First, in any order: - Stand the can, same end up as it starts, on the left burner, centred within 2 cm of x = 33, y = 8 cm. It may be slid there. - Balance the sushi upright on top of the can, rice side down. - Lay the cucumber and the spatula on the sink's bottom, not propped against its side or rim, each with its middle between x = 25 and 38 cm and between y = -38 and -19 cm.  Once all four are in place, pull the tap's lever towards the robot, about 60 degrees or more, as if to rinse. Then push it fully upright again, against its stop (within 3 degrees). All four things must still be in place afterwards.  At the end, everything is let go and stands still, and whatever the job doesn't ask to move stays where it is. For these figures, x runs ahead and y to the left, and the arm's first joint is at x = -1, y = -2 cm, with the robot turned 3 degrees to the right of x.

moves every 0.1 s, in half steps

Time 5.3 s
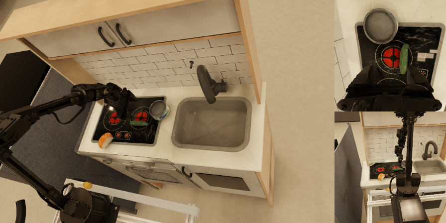C553 R402654358499598519478519404052

R489502515501496497490
R475502531502490495490
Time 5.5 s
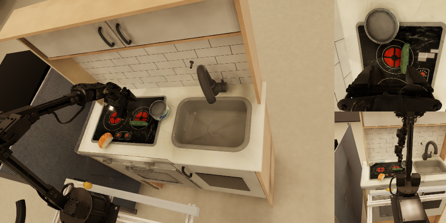C553 R402654359499598520477519405046

R450508561505484492494
R429512584507478489500
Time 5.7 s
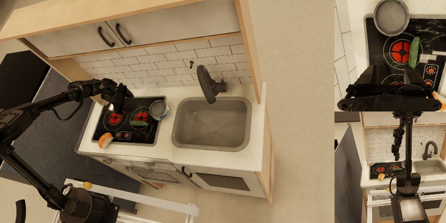C553 R397654366501598522481522404043

R417516597507474489500
R413516599506472487500
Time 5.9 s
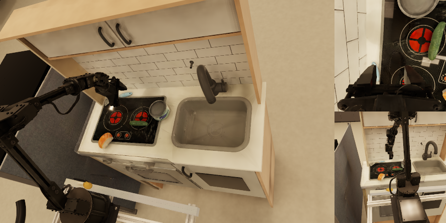C553 R390655376504597525489526404043

R423524584504476488500
R433534568503478490500
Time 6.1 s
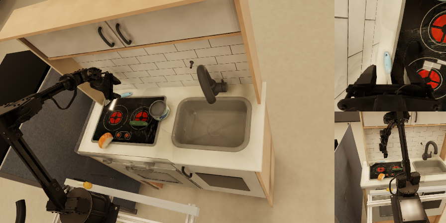C553 R383657384505596528496528404043

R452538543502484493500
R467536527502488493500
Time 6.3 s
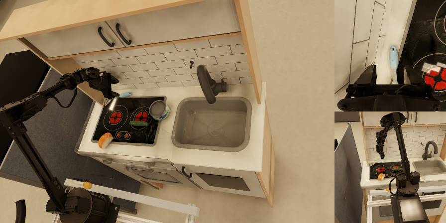C553 R379660388506596528500528404043

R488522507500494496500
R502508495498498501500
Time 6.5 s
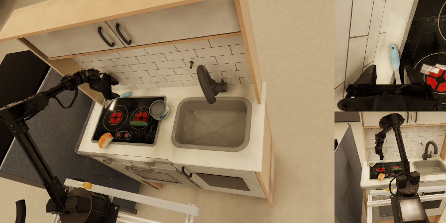C553 R378662388507596528502528404043

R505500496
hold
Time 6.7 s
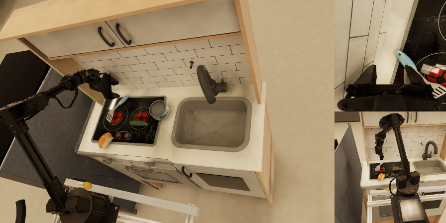C553 R378662388507596528502528404043

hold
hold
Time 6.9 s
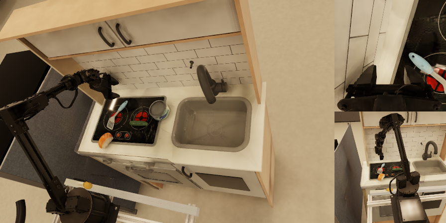C553 R378662388507596528502528404043

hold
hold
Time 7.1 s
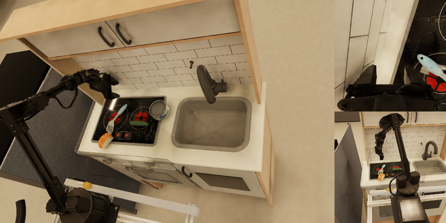C553 R378662388507596528502528404043

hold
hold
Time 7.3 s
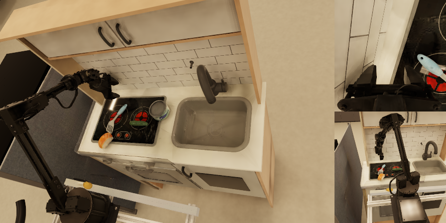C553 R378662388507596528503528404043

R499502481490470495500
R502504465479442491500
